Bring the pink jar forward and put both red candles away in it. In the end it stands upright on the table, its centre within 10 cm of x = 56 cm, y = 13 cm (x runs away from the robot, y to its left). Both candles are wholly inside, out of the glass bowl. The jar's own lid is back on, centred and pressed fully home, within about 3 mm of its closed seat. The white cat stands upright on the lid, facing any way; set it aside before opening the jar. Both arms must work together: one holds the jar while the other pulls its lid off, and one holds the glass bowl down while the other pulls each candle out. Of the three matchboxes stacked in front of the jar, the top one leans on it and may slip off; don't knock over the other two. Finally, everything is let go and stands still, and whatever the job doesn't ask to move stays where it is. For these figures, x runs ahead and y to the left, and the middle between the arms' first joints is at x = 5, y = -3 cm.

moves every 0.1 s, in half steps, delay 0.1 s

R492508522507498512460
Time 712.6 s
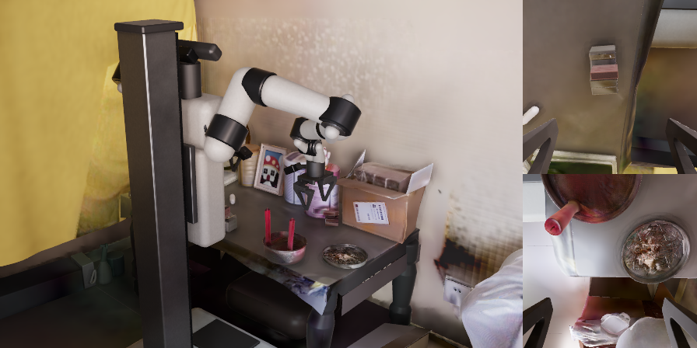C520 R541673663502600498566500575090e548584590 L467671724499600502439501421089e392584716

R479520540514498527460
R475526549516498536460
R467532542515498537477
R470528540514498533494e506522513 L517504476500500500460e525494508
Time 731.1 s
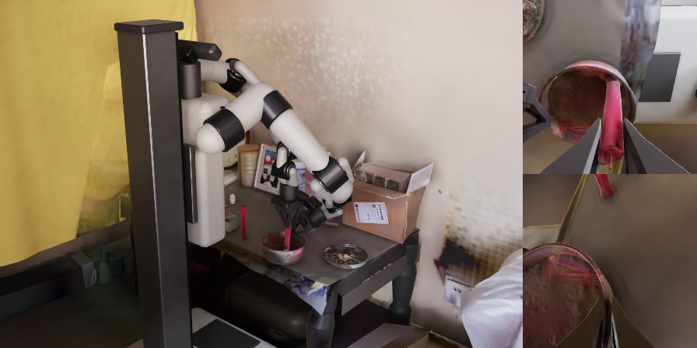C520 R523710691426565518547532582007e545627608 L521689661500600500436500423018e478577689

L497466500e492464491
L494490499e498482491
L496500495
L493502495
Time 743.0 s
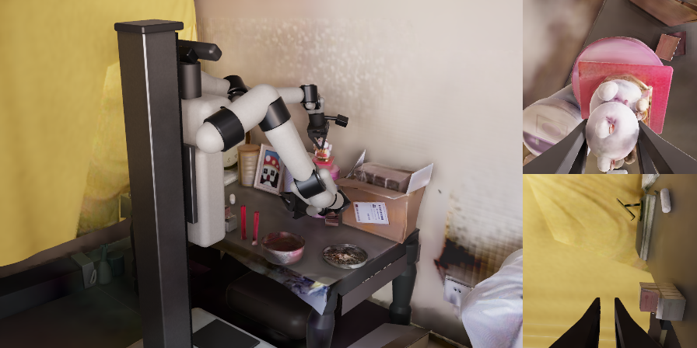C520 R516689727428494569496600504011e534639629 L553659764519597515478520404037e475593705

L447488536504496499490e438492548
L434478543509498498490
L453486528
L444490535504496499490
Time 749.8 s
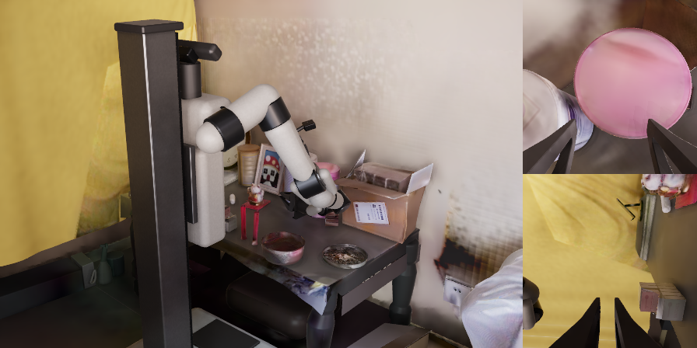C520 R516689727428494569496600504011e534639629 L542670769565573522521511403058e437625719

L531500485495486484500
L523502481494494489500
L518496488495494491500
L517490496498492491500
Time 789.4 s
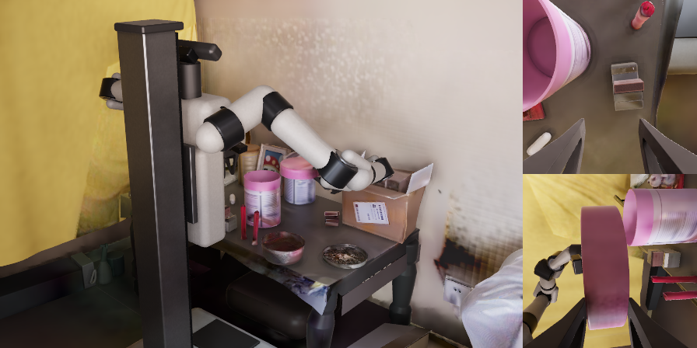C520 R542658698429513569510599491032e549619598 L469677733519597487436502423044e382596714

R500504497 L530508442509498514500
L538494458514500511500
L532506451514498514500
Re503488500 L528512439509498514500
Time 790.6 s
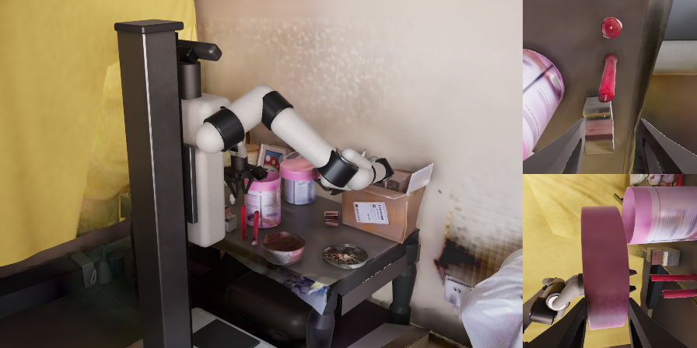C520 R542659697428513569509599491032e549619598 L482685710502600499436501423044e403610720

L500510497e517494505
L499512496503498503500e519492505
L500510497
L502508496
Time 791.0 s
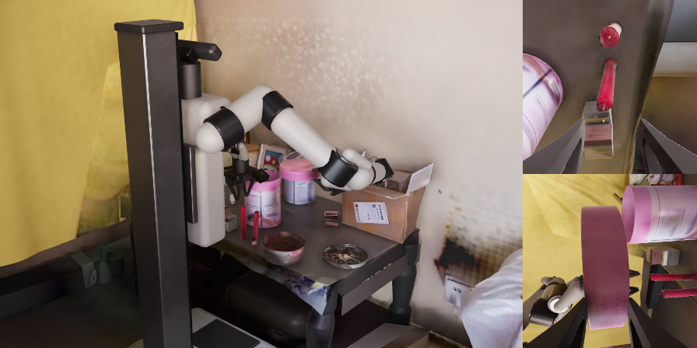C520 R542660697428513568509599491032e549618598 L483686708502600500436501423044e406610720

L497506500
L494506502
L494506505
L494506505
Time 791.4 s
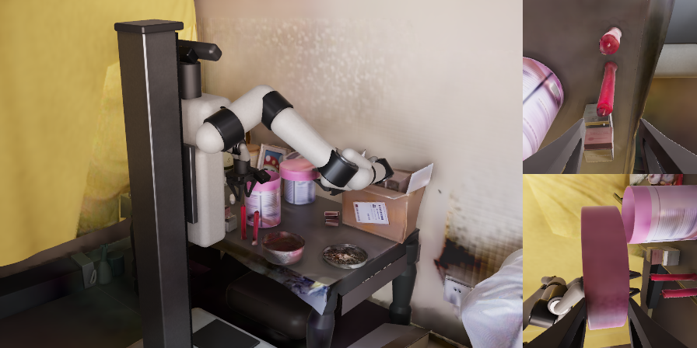C520 R542659697428513568509599491032e549618598 L484686708502600500436501423044e407611720

L495504504
L496504501
L497502500
hold
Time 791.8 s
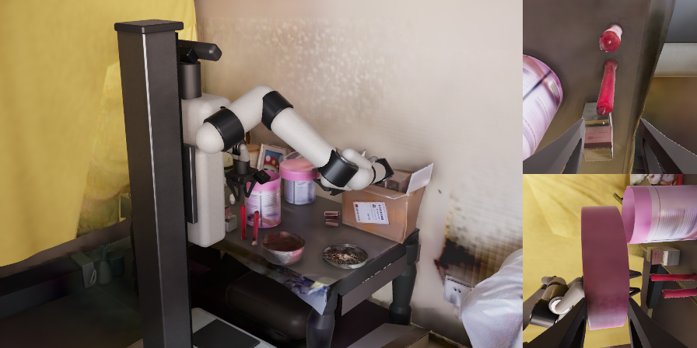C520 R542659697428513568509599491032e549618598 L483687708501600500437501422044e407611720

hold
L499520506
L502534509
L505538506
L508528504
L508516504
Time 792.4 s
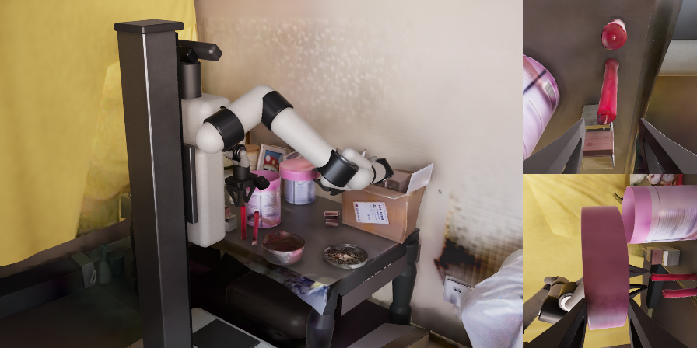C520 R542659697428513568509599491032e549618598 L483693710500600501437500422044e407614720

L504514499
L506516498
L504516499e508502501
L504512499e507500502
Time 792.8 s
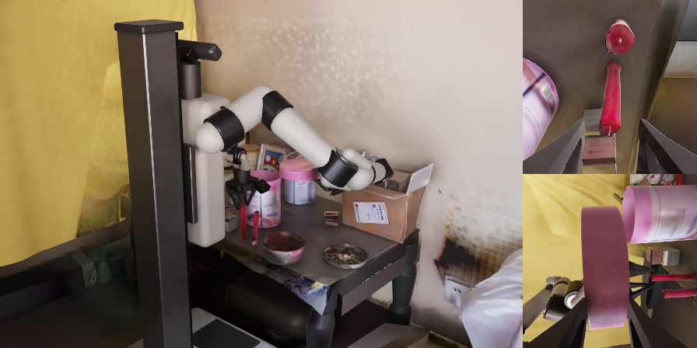C520 R542659697428513568509599491032e549618598 L483696710500600501437501422044e408616719

L504508499
L505508496
L503512497
L502508496
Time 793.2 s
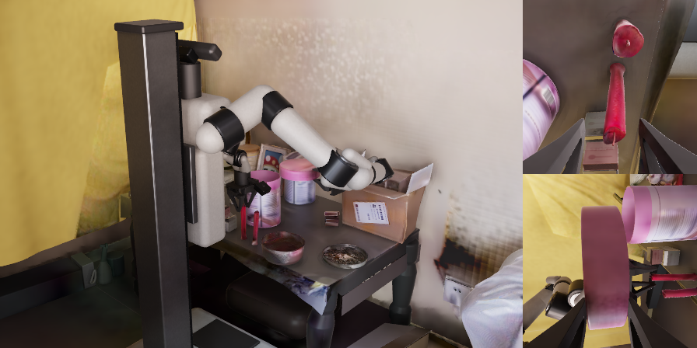C520 R542659697428513568509599491032e549618598 L483698711501600501438501422044e408616719

L502506493498502501460
L503502495497502500460
L501502494497500500471
L502500496497500500483
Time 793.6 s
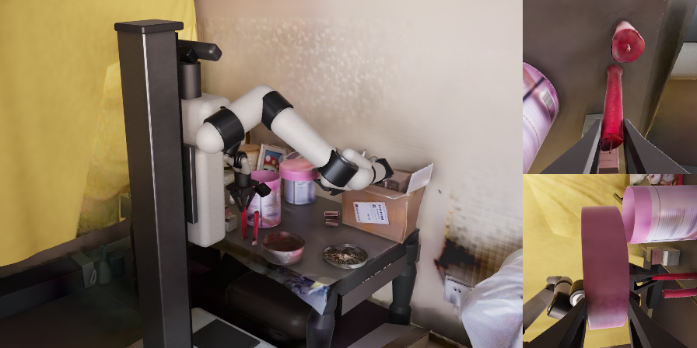C520 R542659697428513568509599491032e549618598 L484699711500600501437501422018e409616719

L501500494497500500483
L502500496500500500483
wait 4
L500458500
L501416504
L506388511
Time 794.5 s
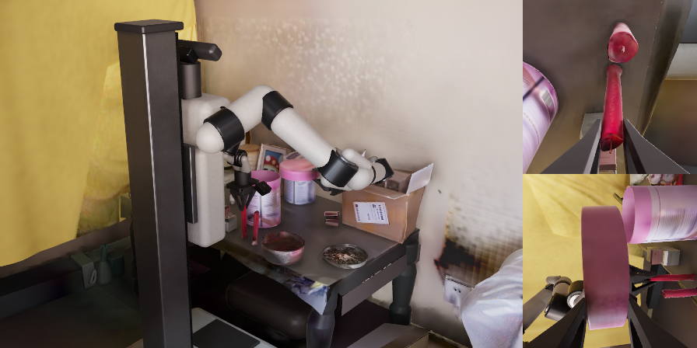C520 R542659697428513568509599491032e549618598 L484694710501600500437500422017e409614720

L503390516
L500390510
L503388510
L508394519e497412503
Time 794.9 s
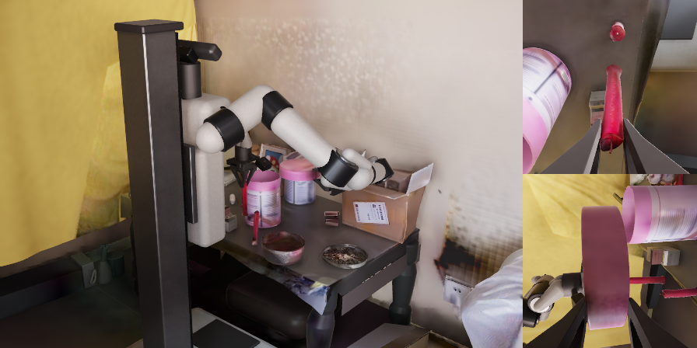C520 R542659697428513568509599491032e549618598 L484673710500600500437500422017e408600722

L510402525e499412498
L520414540
L528426550
L529454554
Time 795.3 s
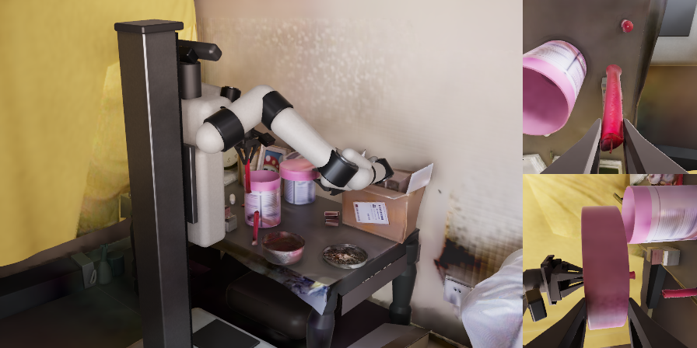C520 R542659697428513568509599491032e549618598 L487655715501600500437501422017e409587723

L534466560
L526480541
L527488540e518482500
L532494549e524488501
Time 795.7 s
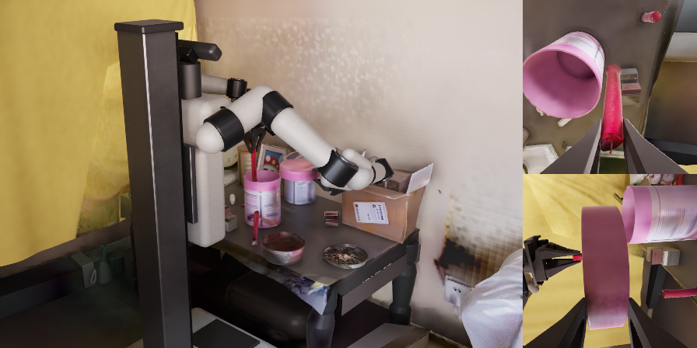C520 R542659697428513568509599491032e549618598 L492650725500600500438500422017e411583723

L536492561
L522496534
L521494526
L518494529
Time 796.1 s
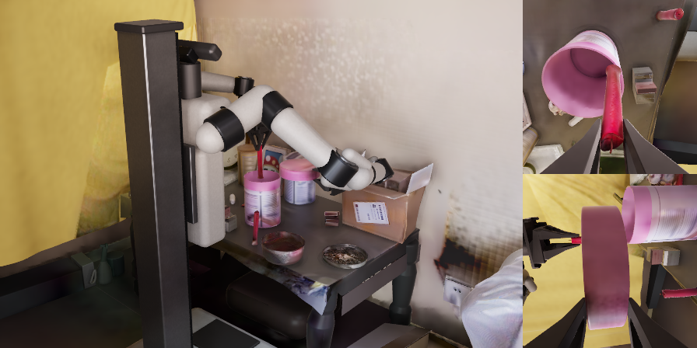C520 R542659697428513568509599491032e549618598 L497651733500600500438500422017e415582723

L521492532
L516494523
L515494519
L511494517
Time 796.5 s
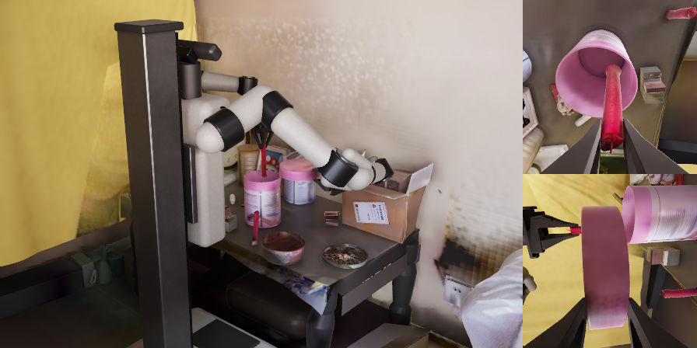C520 R542659697428513568509599491032e549618598 L500651738500600500438500422017e417583724

L509496514
L507496512e509486498
L507494512e509484498
L510492515
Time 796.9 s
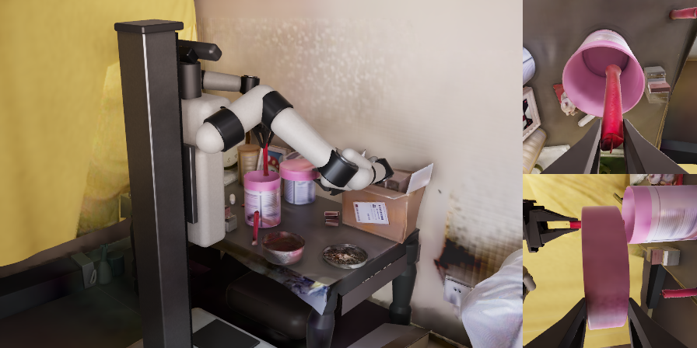C520 R542659697428513568509599491032e549618598 L502651740500600500438500422017e419583724

L510494512
L506496508
L504496505
L503494503
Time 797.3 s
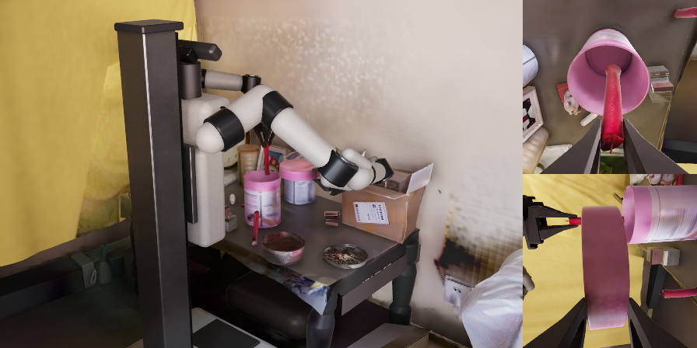C520 R542659697428513568509599491032e549618598 L503651742500600500438500422017e420582724

L503496503
L503494503
L503494503
L503496503
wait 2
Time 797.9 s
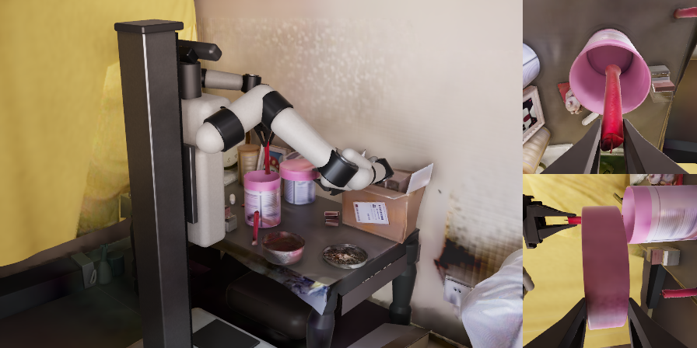C520 R542659697428513568509599491032e549618598 L503650742500600500437500422017e420582724

hold
L498528504
L498558507
L495582504
L493566495
L496560495
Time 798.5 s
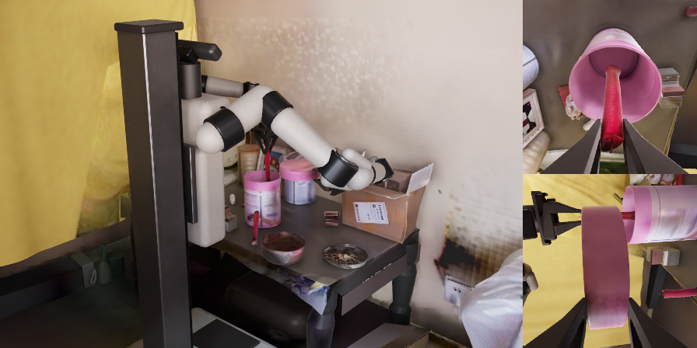C520 R542659697428513568509599491032e549618598 L503659743500600501438501422017e421587724

L501564502
L500580500
L497562493
L497560493
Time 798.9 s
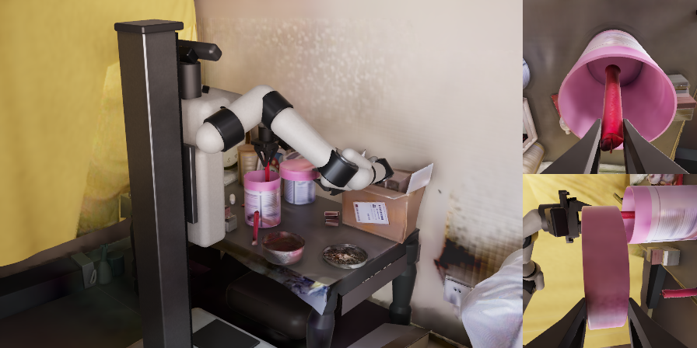C520 R542659697428513568509599491032e549618598 L503671744501600501438501422017e422594725

L502568499
L499582498
L495562491
L498558491
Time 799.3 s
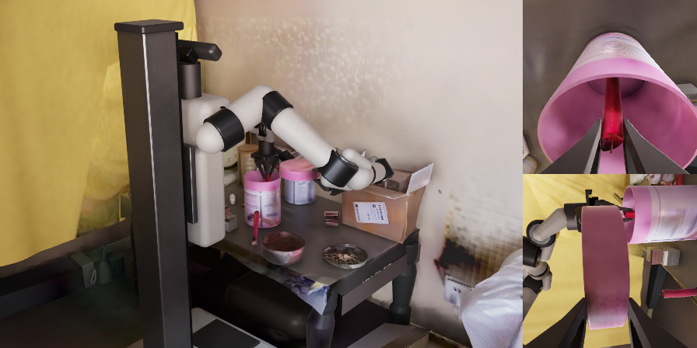C520 R542659697428513568509599491032e549618598 L503683744500600501438501422017e424601725

L500568497
L499558496
L497544493
L500534497
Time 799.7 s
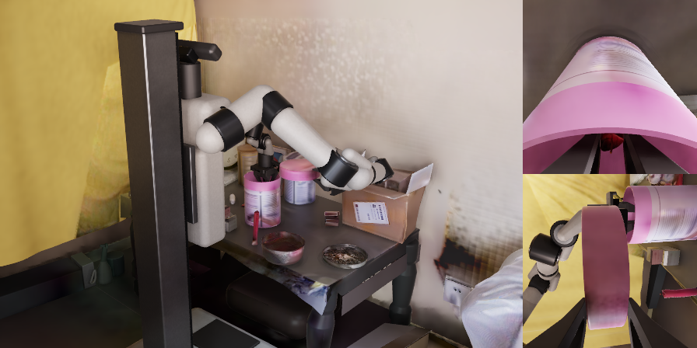C520 R542659697428513568509599491032e549618598 L502694743500600500438500422017e426607724

L502524499500502500514
L498516494497500500514
L500504497500500500512
hold
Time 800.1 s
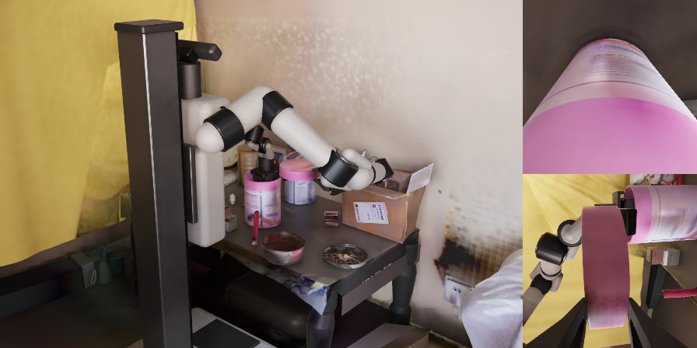C520 R542659697428513568509599491032e549618598 L503697743500600500437500422028e427609723

hold
hold
hold
L499458498
L499414498
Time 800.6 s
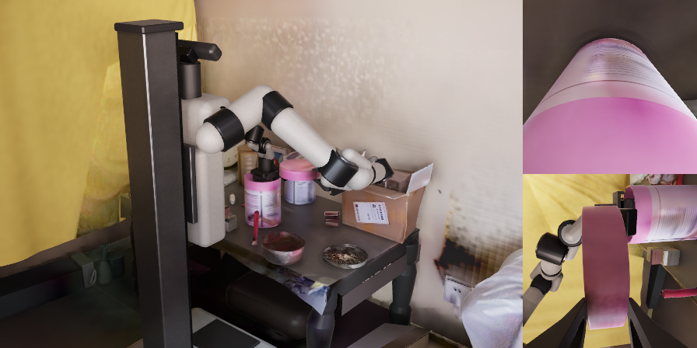C520 R542659697428513568509599491032e549618598 L503696743500600501437500422029e426608723

L500384503
L496382508
R502516496496500495490 L494420471500500500516
R500508497 L495454443499500498516
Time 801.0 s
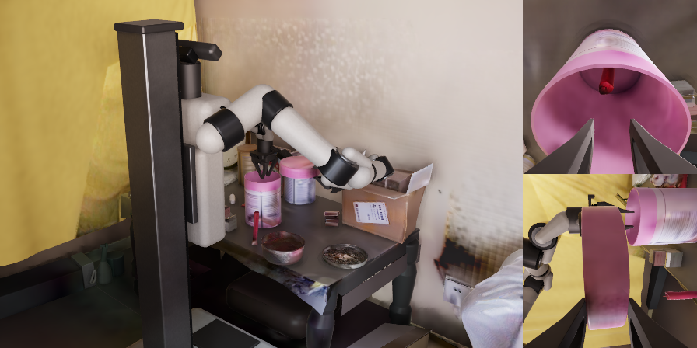C520 R542658698428513569510599492032e549618598 L502677743500600501437501422032e423598725

L484486436497500500509
L478496438
L481492438
L482494427
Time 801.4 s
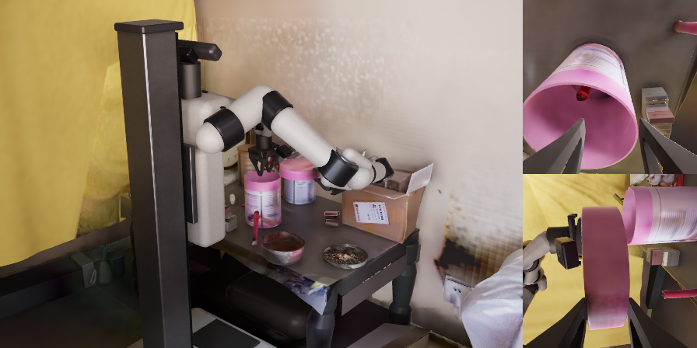C520 R542659697428513569510599491032e549618598 L501672730502600501437502422044e421595725

L483498429
L482502430
L482508430
L486524432
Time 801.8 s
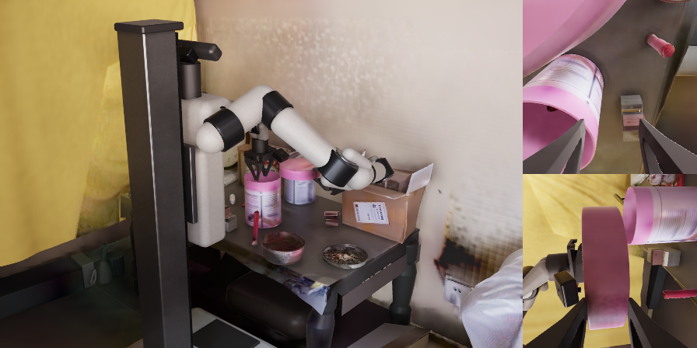C520 R542659697428513569509599491032e549618598 L498672717502600502438502422044e421597724

L488536438
L486538445
L490536459
L494532471
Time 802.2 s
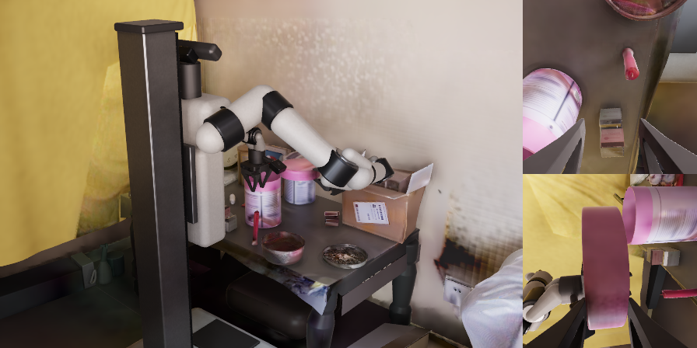C520 R542659697428513569509599491032e549618598 L496678705501600501437501422044e422603724

L494530477e510516497
L493524482e510508497
L494520487
L498514491
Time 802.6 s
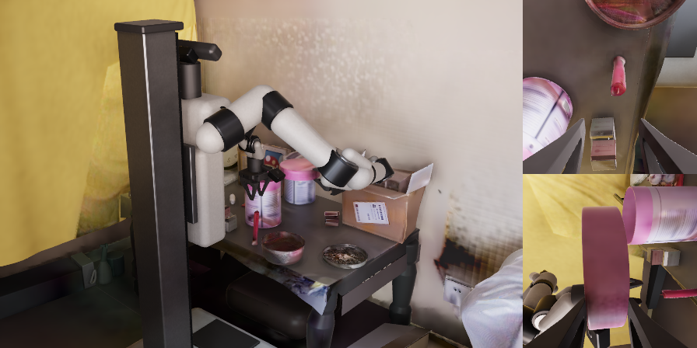C520 R542659697428513569509599491032e549618598 L495683701502600501437502422044e424607723

L494516489
L492516491
L494514492
L495514494
